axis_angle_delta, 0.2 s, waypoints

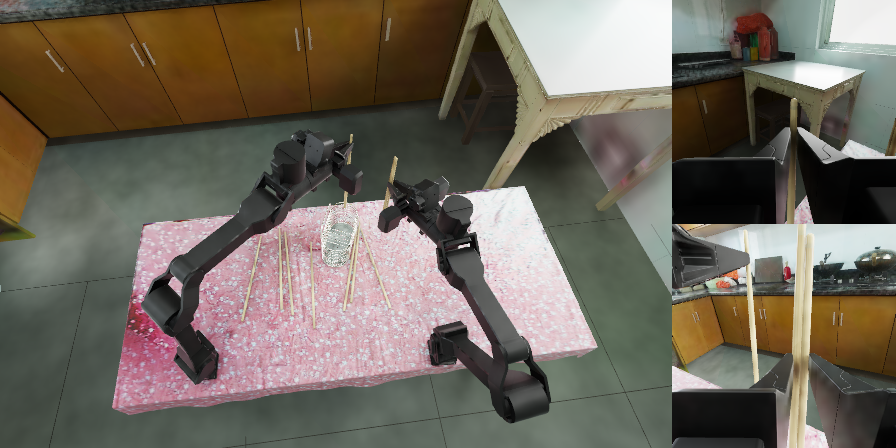R 339 -186 307, 85 52 -10, 52 -85 -8, 9. L 402 -82 379, 69 -72 -11, -72 -70 5, 4. Camera -123 -29 989, 47 -2 -88, -6 -100 -1

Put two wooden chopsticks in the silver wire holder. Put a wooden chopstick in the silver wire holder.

right position: 0.0 0.0 -0.1; rotation: 0.23 -0.95 0.22 0.3; gripper: 0.0
left position: -0.4 0.1 -2.4; rotation: -0.47 -0.87 0.15 0.6; gripper: 0.0
